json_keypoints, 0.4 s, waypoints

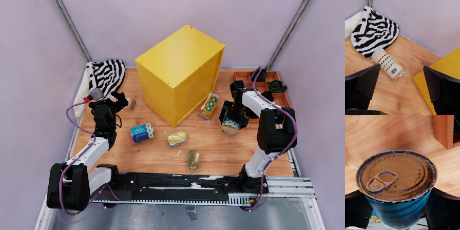R 297 -272 58, 11 -7 -99, -37 -93 2, 84. L 356 318 203, 97 22 -7, 23 -89 40, 89. Camera -176 7 939, 51 3 -86, 2 -100 -2
{"right": {"points": [283.5, -264.2, 176.7, 316.0, -223.9, 56.6, 277.5, -320.8, 58.9]}, "left": {"points": [239.5, 291.8, 210.8, 368.8, 270.2, 224.1, 343.7, 366.7, 181.1]}}

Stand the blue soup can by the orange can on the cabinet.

{"right": {"points": [283.7, -264.1, 198.9, 320.1, -229.9, 81.2, 287.5, -311.6, 80.3]}, "left": {"points": [239.5, 291.8, 210.9, 368.8, 270.2, 224.3, 343.7, 366.7, 181.2]}}
